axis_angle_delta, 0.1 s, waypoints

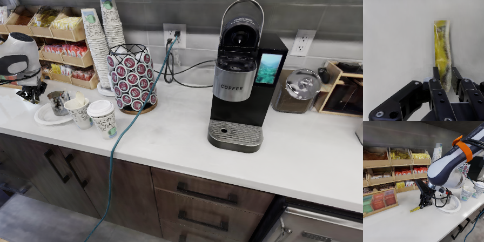R 607 379 15, 2 44 -90, 100 -6 -1, 22. Camera 78 -567 478, 76 24 -61, 29 -96 0

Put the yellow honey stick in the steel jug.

position: -0.1 0.0 1.0; rotation: -0.73 -0.20 -0.66 0.4; gripper: 0.0
